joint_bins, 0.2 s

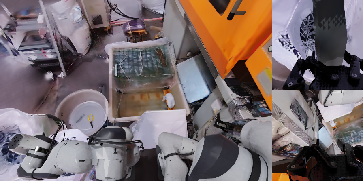R joints -19 -78 -9 -108 -12 59 -9, -6 -295 964, 41 -20 -89, 42 91 -1, 56. L joints 50 -28 41 -147 20 123 12, -15 593 539, 0 -1 -100, -88 47 -1, 77. Camera -187 46 1520, 55 1 -83, -1 -100 -3

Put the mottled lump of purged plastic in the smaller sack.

128 128 128 128 128 128 128 167 127 140 134 120 126 148 131 108
